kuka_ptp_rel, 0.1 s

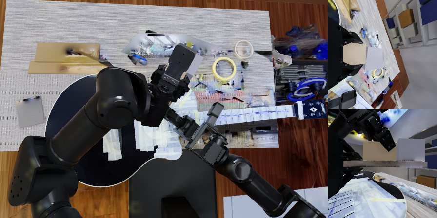R joints 1 -16 47 -108 -101 3 -6, 386 144 168, 60 80 0, -1 1 -100, 18. L joints -43 42 -39 -113 111 67 60, 482 102 217, 56 -30 -77, -47 -88 0, 61. Camera 292 194 869, 13 -9 -99, 0 -100 9

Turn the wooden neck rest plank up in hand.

R: PTP_REL {A1 -0.04, A2 0.06, A3 0.00, A4 0.10, A5 0.04, A6 0.05, A7 0.27}
R: GRIP(0.0)
L: GRIP(39.9)
